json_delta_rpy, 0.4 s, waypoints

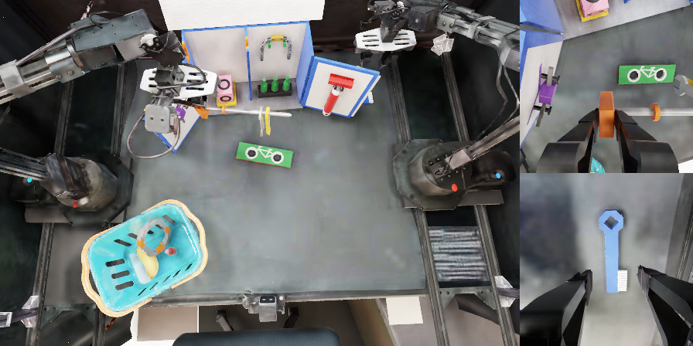R 316 -328 78, 1 1 -100, 1 -100 -1, 38. L 133 137 232, -4 -17 -99, -21 -96 17, 14. Camera -182 14 814, 25 -1 -97, -5 -100 -1

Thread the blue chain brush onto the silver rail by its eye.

{"right": {"position": {"x": -15.0, "y": -0.6, "z": -37.7}, "rotation": {"roll": -0.3, "pitch": 0.5, "yaw": 0.0}, "grip": 0.60}, "left": {"position": {"x": 0.2, "y": 0.2, "z": 0.3}, "rotation": {"roll": -0.5, "pitch": -0.2, "yaw": 0.6}, "grip": 0.00}}
